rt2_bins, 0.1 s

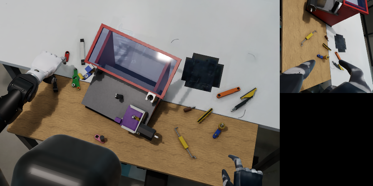R 322 -296 219, 63 49 -60, 71 -5 70, 42, tips 1 85 169, 1 145 182, -12 97 120, -32 101 120, -51 103 119. L 512 334 66, 17 2 -98, 98 -13 17, 60, tips -14 100 158, -15 175 161, 5 116 106, 20 117 104, 41 119 105. Camera -16 -147 1315, 39 13 -91, 31 -95 0

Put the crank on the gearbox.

0 128 128 128 128 128 128 141 128 128 128 128 128 128 128 128 128 128 128 128 128 128 128 138 132 125 121 134 138 70 128 128 128 128 128 128 128 128 128 128 128 128 128 128 128
